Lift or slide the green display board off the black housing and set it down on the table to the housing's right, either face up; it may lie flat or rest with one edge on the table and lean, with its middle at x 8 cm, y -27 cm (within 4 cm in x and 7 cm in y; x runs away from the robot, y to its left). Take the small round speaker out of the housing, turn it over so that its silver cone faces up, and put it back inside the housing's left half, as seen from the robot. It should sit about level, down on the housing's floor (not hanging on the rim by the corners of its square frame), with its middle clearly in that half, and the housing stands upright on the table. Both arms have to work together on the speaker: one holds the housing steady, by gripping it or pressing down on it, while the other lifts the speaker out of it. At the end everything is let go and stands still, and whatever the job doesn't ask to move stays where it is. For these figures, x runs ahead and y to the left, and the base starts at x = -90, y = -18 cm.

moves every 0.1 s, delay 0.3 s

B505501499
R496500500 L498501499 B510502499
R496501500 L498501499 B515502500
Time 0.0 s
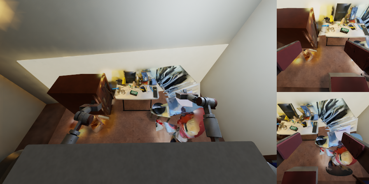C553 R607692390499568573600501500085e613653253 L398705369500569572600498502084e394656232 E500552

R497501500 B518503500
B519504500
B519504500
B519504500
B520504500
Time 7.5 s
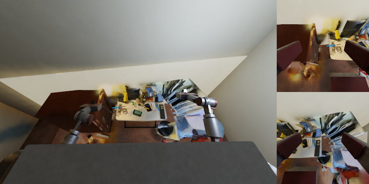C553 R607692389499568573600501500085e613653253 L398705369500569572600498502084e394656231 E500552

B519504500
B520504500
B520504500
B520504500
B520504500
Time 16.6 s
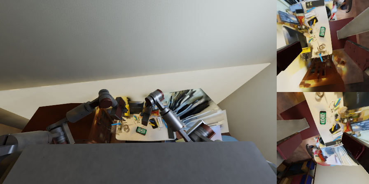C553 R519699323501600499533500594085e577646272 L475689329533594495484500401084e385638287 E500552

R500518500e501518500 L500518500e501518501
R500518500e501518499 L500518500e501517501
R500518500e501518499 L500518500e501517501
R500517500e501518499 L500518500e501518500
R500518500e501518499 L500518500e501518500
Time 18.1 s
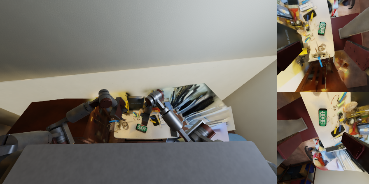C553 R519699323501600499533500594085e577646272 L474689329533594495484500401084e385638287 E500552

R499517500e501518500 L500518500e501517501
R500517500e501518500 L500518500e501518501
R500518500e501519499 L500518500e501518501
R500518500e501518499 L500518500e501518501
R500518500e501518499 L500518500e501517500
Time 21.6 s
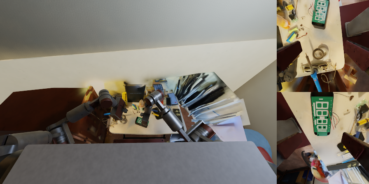C553 R519700323501600499533500594085e577646272 L474690330533594495485500401084e385638287 E500552

R499503500e500505500 L500503500e501504501
R499503500e500506500 L500503500e501504502
R500503500e501505499 L500503500e501504501
R500503500e501504499 L500502500e501503501
R500503500e501504499 L500502500e501503501
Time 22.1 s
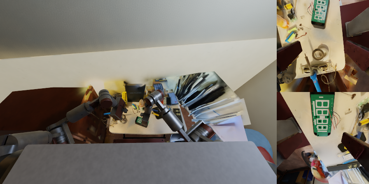C553 R519700323501600499533500594085e577645272 L474690330533594495484500401084e385638287 E500552

Re501504500 Le500503502
Re501504500 Le500502502
Re501504500 Le500502502
Re501504500 Le500502502
Re501504500 Le501502502
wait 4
R507508497500500501477
R513515495500501501477
R514522494500501500476
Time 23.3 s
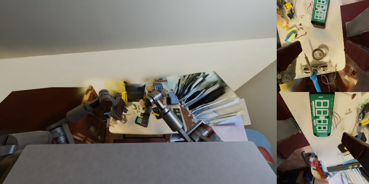C553 R519700323501600499533500594085e578646271 L474690330533594495484500401084e385638287 E500552

R511526495500501500483
R506519497500500500493
R502512499
R501506500e505500503
Re504500504
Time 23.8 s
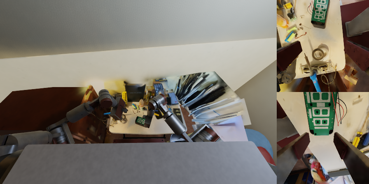C553 R525710321500600500535500594049e582649268 L474690330533594495484500401084e385638287 E500552

hold
hold
hold
R499501500
R499502500
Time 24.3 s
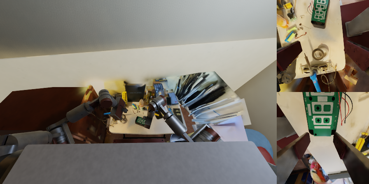C553 R524712321500600500534500594049e584649268 L474690330533594495484500401084e385638287 E500552

R500503501
R500503501
R500502501
R500502500
R500503500
R500503500
R500503500
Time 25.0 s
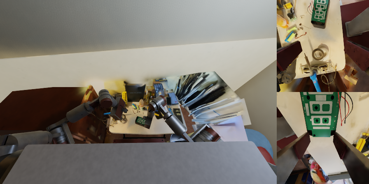C553 R524712321500600500534500594049e584649268 L474690330533594495484500401084e385638287 E500552

R500503500e503499506
R500503500e504499506
R500503501
R500500500
R500500500
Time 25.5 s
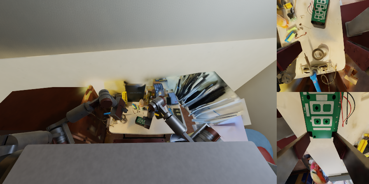C553 R524713321500600499534501594048e584649268 L474690330533594495484500401084e385638287 E500552

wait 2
R500501500500500500495
R500501500500500500495
R500500500500500500491
R500500500500500500491
R500501500500500500491
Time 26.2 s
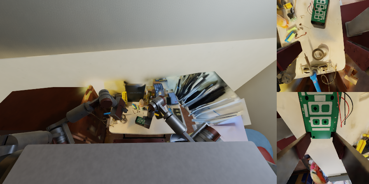C553 R524714322500600500534500594045e585649269 L474690330533594495484500401084e385638287 E500552

R500501500500500500491
R500500500500500500495
R500500500500500500495
R500501500500500500495
R500501500500500500506
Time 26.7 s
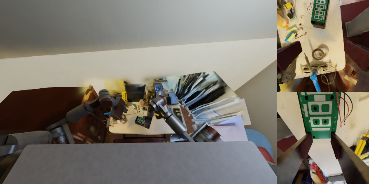C553 R524714322500600500534500594038e585649269 L474690330533594495484500401084e385638287 E500552

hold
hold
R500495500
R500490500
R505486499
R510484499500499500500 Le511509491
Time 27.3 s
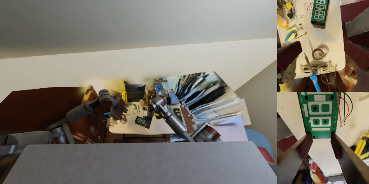C553 R524713322500600500534500594038e586649269 L474690330533594495484500401084e385638286 E500552

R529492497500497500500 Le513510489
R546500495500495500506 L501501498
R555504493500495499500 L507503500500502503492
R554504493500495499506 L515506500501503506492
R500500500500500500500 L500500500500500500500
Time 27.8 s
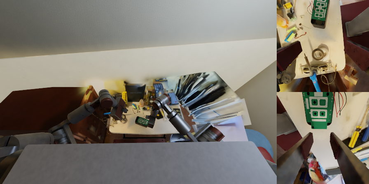C553 R535708321500600500529500596034e592650269 L474690330533594495484500401084e388640285 E500552

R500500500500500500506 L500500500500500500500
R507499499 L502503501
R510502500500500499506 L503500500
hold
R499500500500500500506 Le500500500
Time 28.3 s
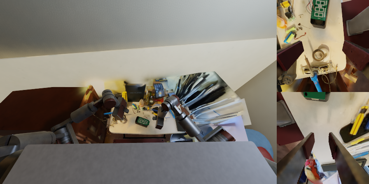C553 R547708320501600500526500597029e603652266 L477692329529596494482499402077e390639287 E500552

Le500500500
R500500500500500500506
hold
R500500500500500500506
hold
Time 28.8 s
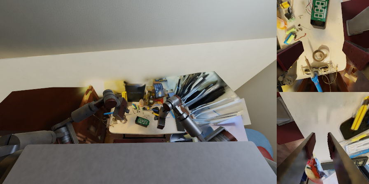C553 R547708320501600500526500597023e604652266 L477691330529596494482499402077e391639287 E500552

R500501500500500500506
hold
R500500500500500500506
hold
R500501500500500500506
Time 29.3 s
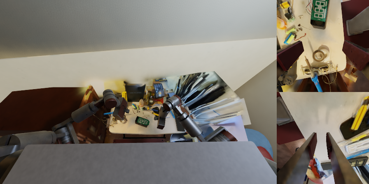C553 R547708320501600500526500597019e604652266 L477691330529596494483499402077e391639287 E500552

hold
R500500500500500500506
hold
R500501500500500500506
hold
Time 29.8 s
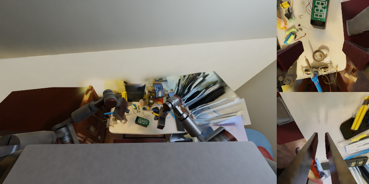C553 R547708319501600500526500597013e604652266 L477691330529596494483499402077e391639287 E500552

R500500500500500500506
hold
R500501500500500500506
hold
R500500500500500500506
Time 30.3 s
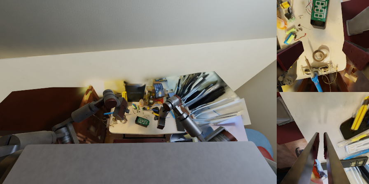C553 R547708319501600500526500597008e604652266 L477691330529596494483499402077e391639287 E500552

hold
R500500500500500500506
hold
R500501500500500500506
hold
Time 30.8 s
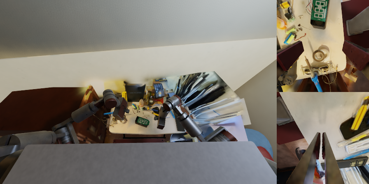C553 R547708319501600500526500597003e604652266 L477691330529596494483499402077e391639287 E500552

R500500500500500500506
hold
R492499501500501500514
R484498501500502500510
R473496502500504500519
R465495503500505500516
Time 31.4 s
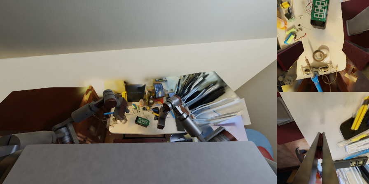C553 R546708319500600500526500597009e602651266 L477691330529596494483499402077e391639287 E500552

R462495503500505500524
R463495503500505500519
R477503502500503500507
R489511500
R497512500
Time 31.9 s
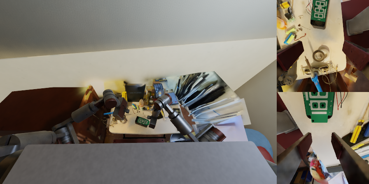C553 R531706320501600499534500594043e591650269 L477691330529596494483499402077e391639287 E500552

R500508500
R500504500
hold
hold
hold
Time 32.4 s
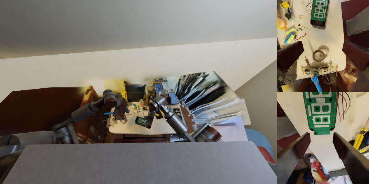C553 R526710321501600499536500593047e586649269 L477691330529596494483499402077e391639287 E500552

hold
R500501500
R500502500
R500503501
R500503500500499500500
R500503500
R500503501
R500503501500499501500
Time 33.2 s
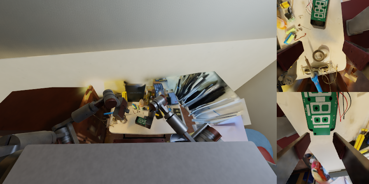C553 R526710321501600499536500593047e586649269 L477691330529596494483499402077e391639287 E500552

R500503500
R500503500
R500503500
R500503500
R500503500
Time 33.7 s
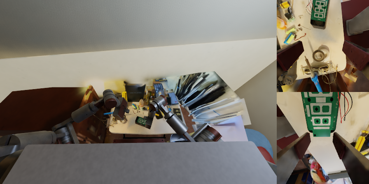C553 R526712321500600500534500594047e586649269 L477691330529596494483499402077e391639287 E500552

R500502500
R500502500e503499504
R500503500e504499505
R500503500
R500503500
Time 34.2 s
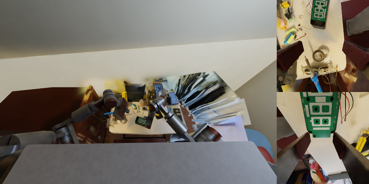C553 R525713320500600499534501594047e586649269 L477691330529596494483499402077e391639287 E500552

R500503500
R500500500
hold
hold
hold
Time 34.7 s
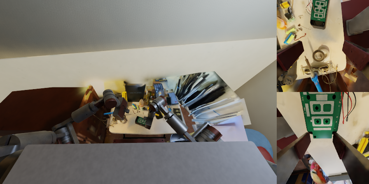C553 R525713321500600500534501594047e587649269 L477691330529596494483499402077e391639287 E500552

R500502500500500500495
R500501500500500500495
R500500500500500500491
R500501500500500500491
R500501500500500500491
R500500500500500500491
R500500500500500500495
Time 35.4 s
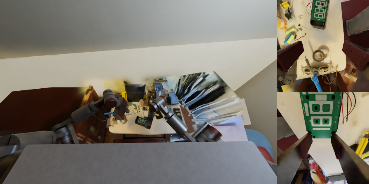C553 R525713321500600500534500594039e587649269 L477691330529596494483499402077e391639287 E500552

R500501500500500500495
R500501500500500500495
R500500500500500500506
hold
hold
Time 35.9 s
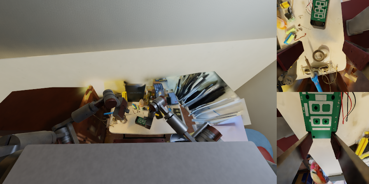C553 R525713321500600500534500594038e587649269 L477691330529596494483499402077e391639287 E500552

R500496500 L500501499500500500460
R500490500 L500501499500500500460
R505486500 L500501500500500500474
R509483500500499500500 L500500500500500500491e511508490
R529491497500497500500 Le513510488
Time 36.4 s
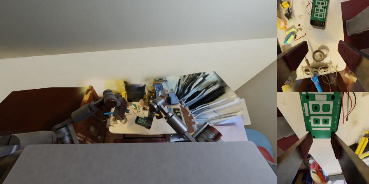C553 R526713320500600499534501594038e588649269 L477691330529596494482499402050e392639287 E500552

R546500496500495500500 L502501499
R554505494500494499500 L507503501501501503500
R553504494500494499500 L513505500501503505500
R548506495500495499500 L524506500502505508500e543501501
R545508496500495499500 L532508500503507511500e555499502
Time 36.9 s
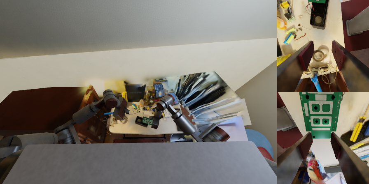C553 R542708320500600500527500596038e601651267 L478692329527596495482499402034e398641286 E500552

R528515497 L537508498504507511500
R513522499 L536507499504507511500
R504524499 L531509499503507511500
R501524499 L528509499502506510500e550491494
R500517499 L520511498501503505500e536500486
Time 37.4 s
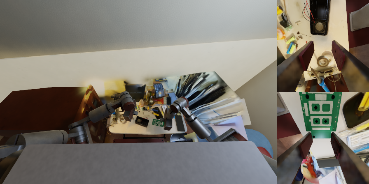C553 R560713318501600500520500598038e617651263 L492697330510599498472501404034e415638289 E500552

R500510499 L513514495
R500506500 L506511495
R500504500 L503506496
L502503497
L501500497e507504491
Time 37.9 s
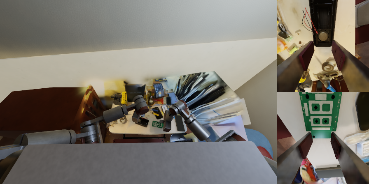C553 R561722318501600500520500598038e617652260 L501704330499600501467500406034e431635288 E500552

L501499497e507504491
L502499496
L502499497
L501499497
hold
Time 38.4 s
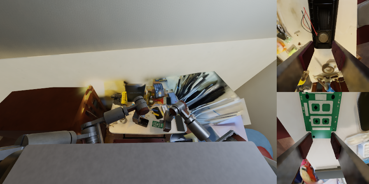C553 R561722318501600500520500598038e617652260 L502705330499600501467501406034e432635287 E500552

hold
hold
hold
hold
R500500500500500500514 L500502500
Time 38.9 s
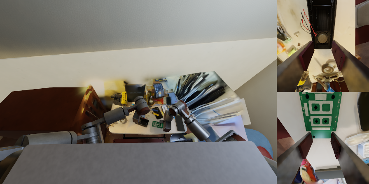C553 R561722318501600500520500598038e617652260 L502704329499600500466500406034e433635286 E500552

R500500500500500500512 L501503501
R500491500500500500507 L501505501
R500482500 L501506501
R496473501500501501507 L501506500
R492468501500501503506 L501505500e504503494
R479476502504503513508 L501506500e504503493
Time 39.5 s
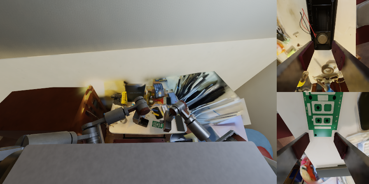C553 R560719317501600500520500598052e617652259 L502706329499600500466500406034e434636286 E500552

R466487503507505523507 L501506499
R462493502508505526508 L500505500
R460495501507506526506 L500505500
R460496502507506525508 L500506500
R459496501507506526507 L500506500
